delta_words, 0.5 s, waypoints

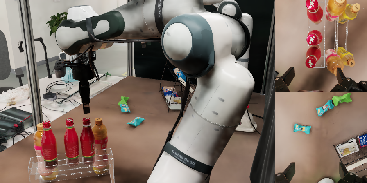R 54 321 1668, 13 99 -5, 36 0 93, 87. L -185 405 942, 0 100 1, -21 -1 98, 87. Camera 777, 0 34 94, 100 0 0

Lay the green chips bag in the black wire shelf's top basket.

R right 0 L left 48 up 42 away 7 tipaway 0 close 1
